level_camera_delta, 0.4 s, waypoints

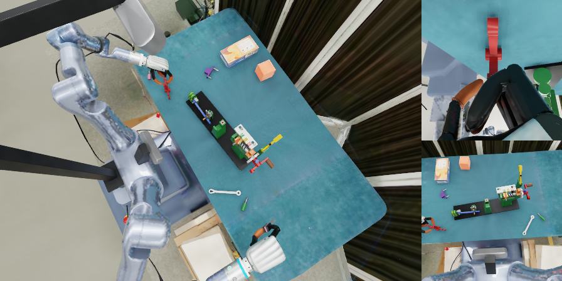R 196 775 -123, 5 56 83, 78 -54 32, 17, tips -34 96 111, -58 112 138, -43 77 79, -57 76 66, -73 78 56. L -241 986 544, 17 63 -76, 97 0 22, 26, tips 13 94 119, 35 123 141, 30 83 80, 44 81 69, 59 84 56. Camera 1051, 0 97 24, 100 0 0

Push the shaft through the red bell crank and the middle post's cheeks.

R500500500500500500483t500500500i500500500 L504509492499499500506t500500500i500500500
